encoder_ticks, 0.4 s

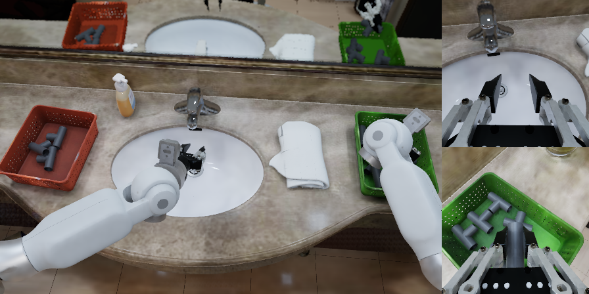R joints -14 54 -8 67 95 -22 74, 682 -484 124, 45 -52 -72, -78 -63 -3, 23. L joints 13 -48 36 -102 -83 26 -49, 629 101 142, 79 -17 -58, -18 -98 4, 40. Camera 63 -14 1001, 55 5 -83, 8 -100 0
1891,2667,1953,2813,3125,1798,2886,23,2201,1504,2459,885,1100,2349,1491,40

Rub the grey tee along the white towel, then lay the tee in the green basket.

1886,2657,1961,2809,3128,1809,2924,16,2244,1549,2387,881,1023,2272,1332,49
